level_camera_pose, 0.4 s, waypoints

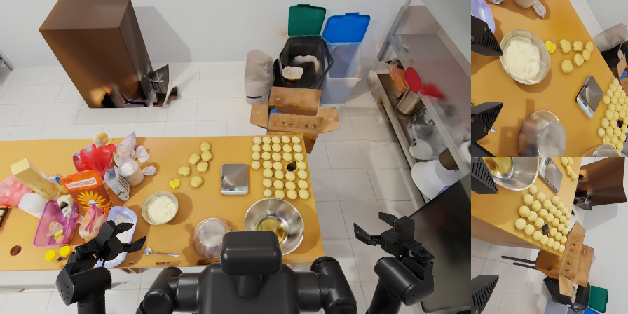R 473 1004 380, -30 57 76, 93 0 37, 108. L -411 1066 349, 34 75 57, 75 16 -65, 69. Camera 1290, -1 83 55, 100 2 0
R618751345470557576593500537108 L397766337534575557575516435069

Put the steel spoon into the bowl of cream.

L402778334528591531542518411048
